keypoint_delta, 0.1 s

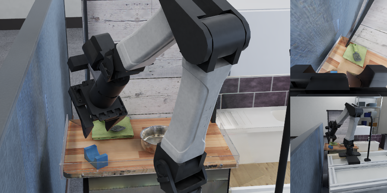R -112 515 941, -38 75 54, 82 0 57, 56. Camera 582, 0 41 91, 100 0 0

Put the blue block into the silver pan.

R502498481517511499513510488
